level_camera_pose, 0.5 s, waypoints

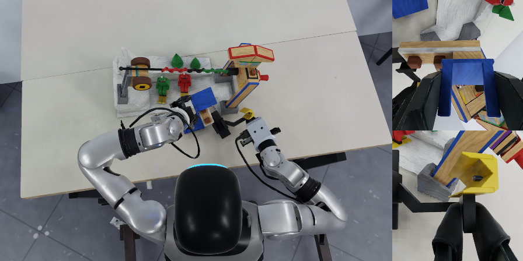R 156 931 335, -33 37 87, 86 -27 44, 8. L -10 863 350, 39 65 65, -36 -54 76, 48. Camera 1013, 0 95 31, 100 0 0
R539733334467537587586473544008 L498716337539565565464446576048

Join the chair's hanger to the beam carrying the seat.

R538732333464537586585475546000 L500715337539561568464442573034
